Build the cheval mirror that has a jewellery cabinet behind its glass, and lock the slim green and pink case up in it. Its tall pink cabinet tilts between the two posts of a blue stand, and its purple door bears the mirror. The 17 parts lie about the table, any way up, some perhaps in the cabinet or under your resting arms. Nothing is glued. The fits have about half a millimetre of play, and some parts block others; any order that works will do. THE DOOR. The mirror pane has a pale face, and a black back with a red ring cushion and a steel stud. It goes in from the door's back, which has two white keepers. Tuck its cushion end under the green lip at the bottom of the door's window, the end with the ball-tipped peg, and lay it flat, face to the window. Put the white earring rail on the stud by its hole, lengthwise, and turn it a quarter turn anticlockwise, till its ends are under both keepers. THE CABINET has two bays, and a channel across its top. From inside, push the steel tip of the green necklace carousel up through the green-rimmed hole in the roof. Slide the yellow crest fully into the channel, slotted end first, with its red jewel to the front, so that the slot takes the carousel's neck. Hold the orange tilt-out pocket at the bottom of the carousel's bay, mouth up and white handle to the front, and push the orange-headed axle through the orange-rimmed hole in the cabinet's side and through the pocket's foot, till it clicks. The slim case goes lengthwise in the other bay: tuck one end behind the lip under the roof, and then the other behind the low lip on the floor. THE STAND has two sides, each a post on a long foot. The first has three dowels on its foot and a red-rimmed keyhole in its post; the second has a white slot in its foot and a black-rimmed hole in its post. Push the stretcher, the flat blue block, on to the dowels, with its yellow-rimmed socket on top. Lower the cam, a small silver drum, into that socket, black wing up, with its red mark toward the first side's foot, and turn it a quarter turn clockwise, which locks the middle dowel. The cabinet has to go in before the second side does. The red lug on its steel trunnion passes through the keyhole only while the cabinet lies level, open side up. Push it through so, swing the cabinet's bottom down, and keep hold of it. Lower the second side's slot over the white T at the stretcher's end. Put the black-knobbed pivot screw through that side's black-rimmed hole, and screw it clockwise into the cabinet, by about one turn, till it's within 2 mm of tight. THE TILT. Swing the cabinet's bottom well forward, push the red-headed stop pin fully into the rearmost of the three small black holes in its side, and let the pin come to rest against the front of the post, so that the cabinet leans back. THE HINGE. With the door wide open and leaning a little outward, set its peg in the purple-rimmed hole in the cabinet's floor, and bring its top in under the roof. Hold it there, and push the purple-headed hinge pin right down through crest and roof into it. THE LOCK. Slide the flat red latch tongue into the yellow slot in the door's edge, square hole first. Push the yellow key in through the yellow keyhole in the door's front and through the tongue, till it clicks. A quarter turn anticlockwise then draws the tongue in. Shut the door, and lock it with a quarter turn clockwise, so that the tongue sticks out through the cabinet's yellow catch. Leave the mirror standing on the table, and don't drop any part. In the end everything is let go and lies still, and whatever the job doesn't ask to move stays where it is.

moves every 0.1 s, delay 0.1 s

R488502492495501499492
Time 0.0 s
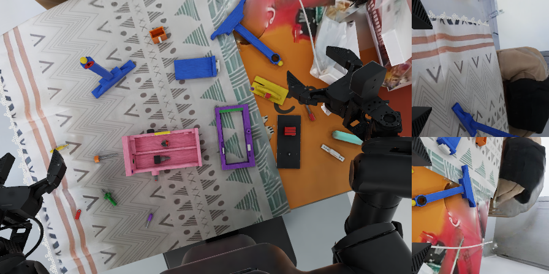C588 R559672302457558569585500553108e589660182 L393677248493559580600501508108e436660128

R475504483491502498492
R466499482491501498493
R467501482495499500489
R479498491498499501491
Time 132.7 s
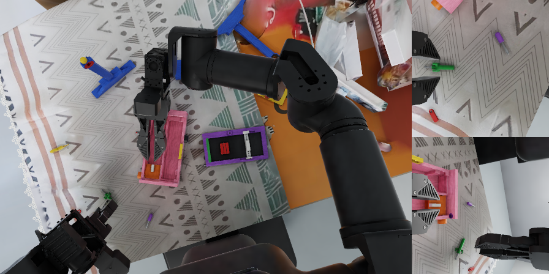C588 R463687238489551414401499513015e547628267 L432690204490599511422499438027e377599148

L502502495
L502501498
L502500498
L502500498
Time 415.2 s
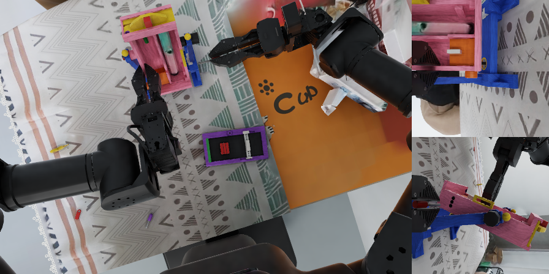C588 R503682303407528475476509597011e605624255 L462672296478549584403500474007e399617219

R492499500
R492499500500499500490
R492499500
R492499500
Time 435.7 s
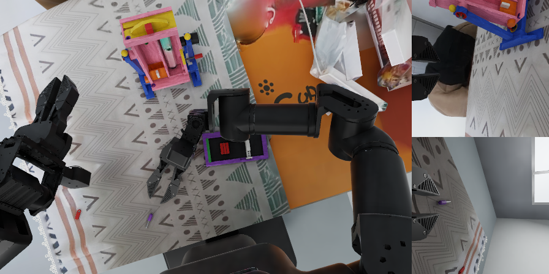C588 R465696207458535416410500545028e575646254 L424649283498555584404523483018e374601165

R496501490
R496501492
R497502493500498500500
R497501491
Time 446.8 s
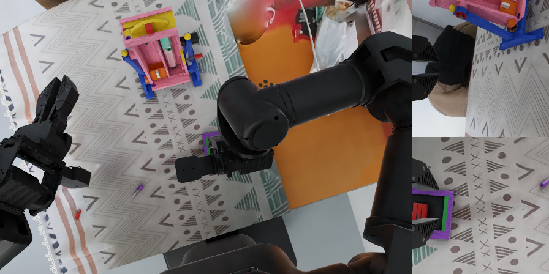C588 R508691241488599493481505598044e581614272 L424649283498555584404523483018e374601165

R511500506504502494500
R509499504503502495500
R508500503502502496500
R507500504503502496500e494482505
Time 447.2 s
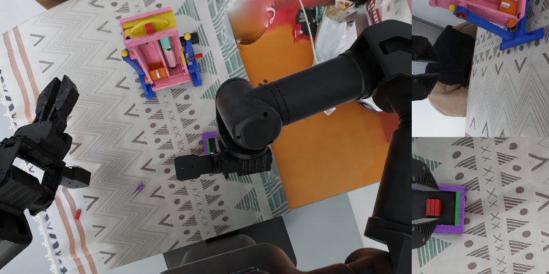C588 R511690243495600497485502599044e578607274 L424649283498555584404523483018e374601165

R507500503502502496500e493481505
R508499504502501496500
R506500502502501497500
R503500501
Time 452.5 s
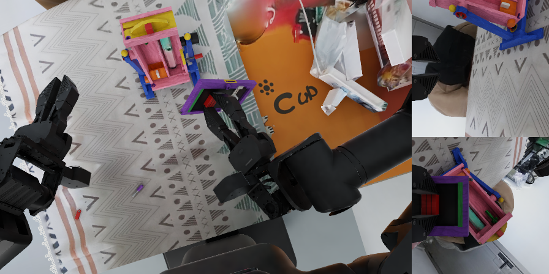C588 R503654275447533578548436560032e610614256 L424649283498555584404523483018e374601165

R504482508517499504490
R505483507517499503490e510508487
R504485506518499502490e509507487
R505487504518498500490
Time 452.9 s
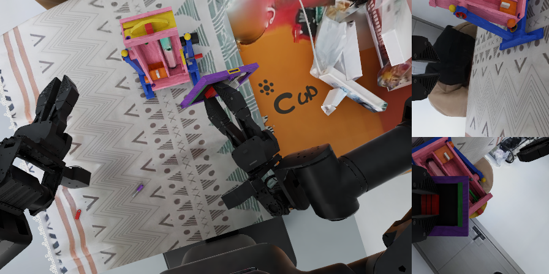C588 R504645278444507583552425541032e613616252 L424649283498555584404523483018e374601165

R503487503518496498490
R503487502518496497490
R503487502518496497490
R502489500518494496490
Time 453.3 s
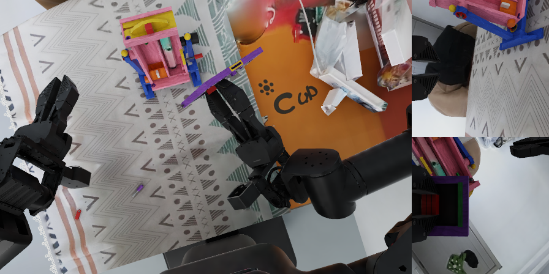C588 R504638278439487578547415523032e616614249 L424649283498555584404523483018e374601165

R501490499518494495490
R501493499518494493490
R500493498517493493490e513491487
R500495497516493492490e515491484
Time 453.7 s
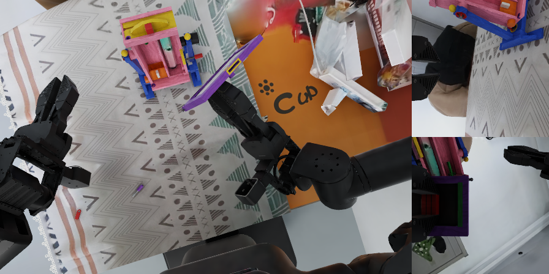C588 R503634277429474565539408505032e620611246 L424649283498555584404523483018e374601165

R501497497516493491490
R500499496516492491490
R500500497515493490490
R499501497514493490490
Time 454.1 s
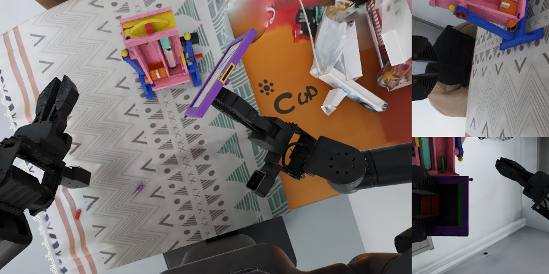C588 R501633274418471549526404488032e625606240 L424649283498555584404523483018e374601165

R500501496514492490490
R500504496514491488490
R500504498515492488490
R500504498514492488490
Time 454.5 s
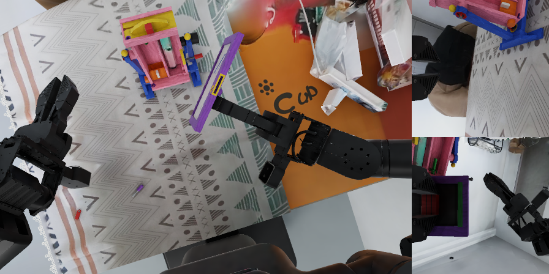C588 R500636270408478532513405472032e629602235 L424649283498555584404523483018e374601165

R500506497513492488490
R502508499513492488490
R502510499513492488490
R502511499513492487490
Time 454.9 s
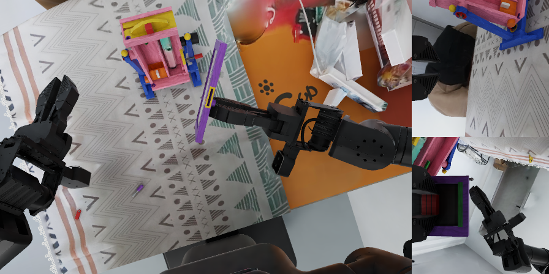C588 R500640268402491516501410457032e631600231 L424649283498555584404523483018e374601165

R502513499512492487490
R502512500511492488490
R502511501509494490490
R502508502508495492490
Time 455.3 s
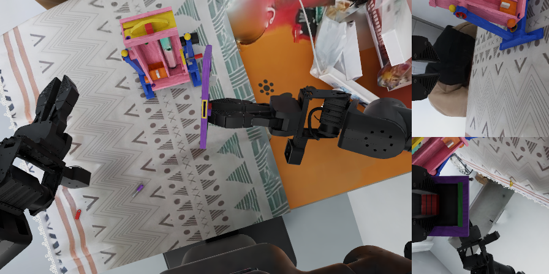C588 R500646266400508505491418444032e631599231 L424649283498555584404523483018e374601165

R502504502505497495490
R501502502504498496490
R501504500504498496490
R501505501504498496490
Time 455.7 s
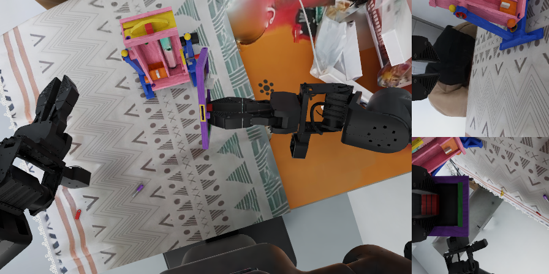C588 R501649265401515501488422438032e631598231 L424649283498555584404523483018e374601165

R501505501504497495490
R501505501504497495490
R500503501504498497490
R500501501502499498490
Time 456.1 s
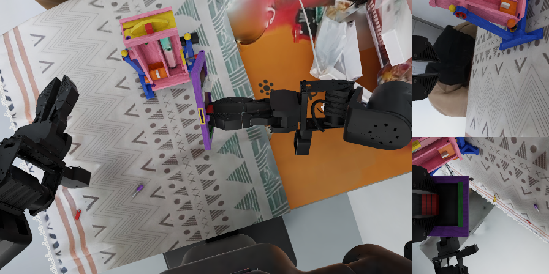C588 R501652265402521498485426434032e631598232 L424649283498555584404523483018e374601165

hold
R499498502
R500498501
R500498501
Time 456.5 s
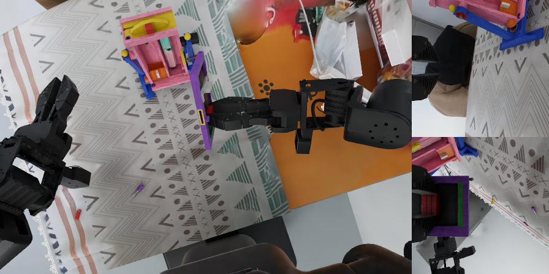C588 R501652265403522497485426434032e631598232 L424649283498555584404523483018e375600163

R500498501
R500498502
R500498502
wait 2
L498507487497503501500
L495515474494505503500
L494518469494505503500
L498511481496504501500
L497512480495504502500
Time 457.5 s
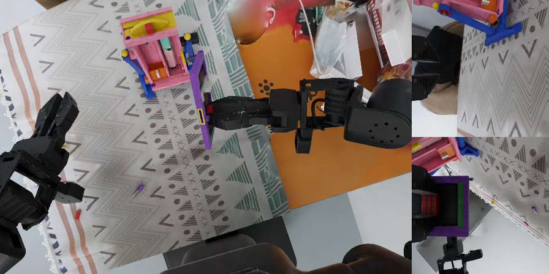C588 R501652265403522498485427434032e631598232 L422655273502561579402518488018e375600156

L495515474494505503500
L494517470493506503500
L497510481496504502500
L496509481496503502510
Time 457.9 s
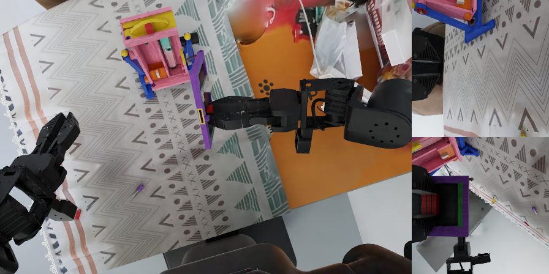C588 R501652265403522498485427434032e631598232 L420661263504567574401514493018e377599149

L496514473493505503510
L494517469492506503508
L497510481495504502500
L496510480495503502500
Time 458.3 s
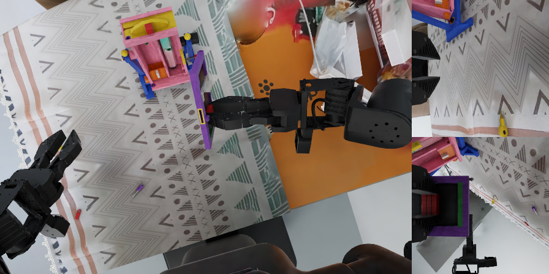C588 R501652265403522498485427434032e631598232 L418666253507574567400510499028e378598143

L495514473492505503500
L494516468491505503500
L496509481495503502500e503493492
L496510480494503502500e503492494
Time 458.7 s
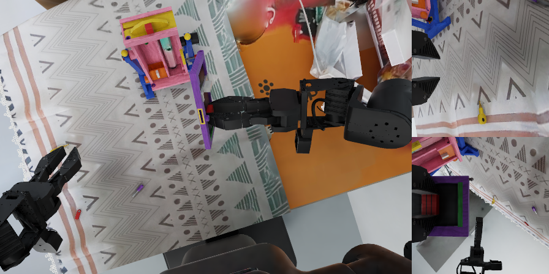C588 R501651265403522498485427434032e631598232 L416672243507580559400506504028e380597139

L495513472491505503500
L493515467490506503500
L495509480494503501500
L495509480494503502500
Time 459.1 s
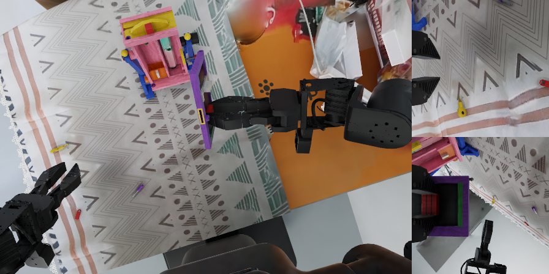C588 R501651265403522498485427434032e631598232 L414677232508587549401504510028e381595136

L494512472491505503500
L493514467490505503500
L495509480494503502500
L495508479493503502500
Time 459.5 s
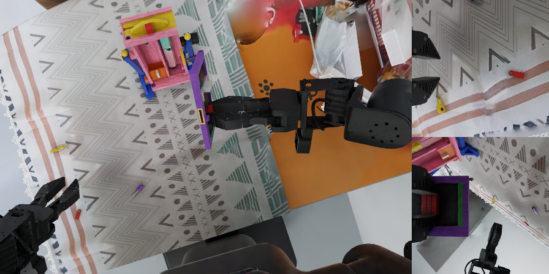C588 R501651265403522498485427434032e631598232 L411681222507592538401501515028e381595135

L494511471490505503500
L493513467489506503500
L493512467489506503500e499493503
L492511467488505503500e498492504
